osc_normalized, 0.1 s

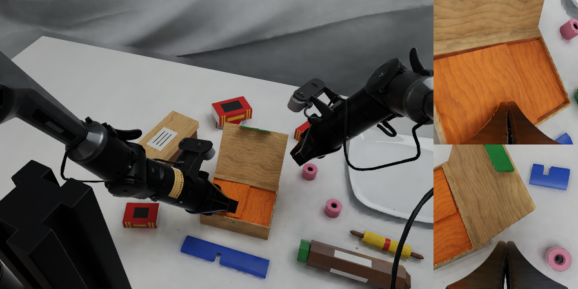R 393 -78 115, 9 49 -87, 92 -38 -11, 0. L 279 26 54, 43 -56 -71, -33 -83 45, 0. Camera -100 -86 616, 66 23 -72, 32 -95 0

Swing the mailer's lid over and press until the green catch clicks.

[0.076, -0.015, 0.032, -0.007, -0.054, 0.011, 1.00, 0.000, 0.000, 0.000, 0.000, 0.000, 0.000, 1.00]
